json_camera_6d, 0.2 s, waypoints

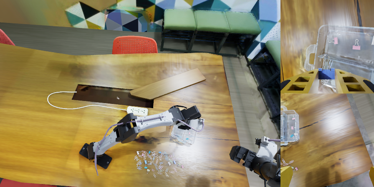R 446 266 606, 20 11 97, 89 39 -22, 94. L 299 179 901, 52 28 81, -25 95 -18, 18. Camera 968, 0 -52 -86
{"right": {"position": [0.446, 0.266, 0.606], "rotation": [0.406, -0.914, 0.020, 0.893, 0.392, -0.222], "gripper": 0.094}, "left": {"position": [0.299, 0.179, 0.901], "rotation": [0.820, 0.110, -0.562, -0.249, 0.953, -0.175], "gripper": 0.018}}

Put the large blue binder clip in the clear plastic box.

{"right": {"position": [0.446, 0.266, 0.606], "rotation": [0.405, -0.914, 0.018, 0.893, 0.391, -0.221], "gripper": 0.094}, "left": {"position": [0.324, 0.208, 0.917], "rotation": [0.826, 0.101, -0.554, -0.265, 0.938, -0.223], "gripper": 0.000}}
